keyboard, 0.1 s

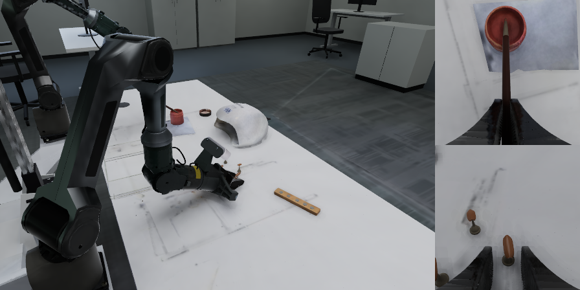R 44 449 591, 74 45 50, 56 0 -83, 22. L -234 350 939, 31 95 7, 23 0 -97, 6. Camera 458, 0 50 87, 100 0 0

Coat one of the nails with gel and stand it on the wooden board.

R> d3 f1 w1 L> x6
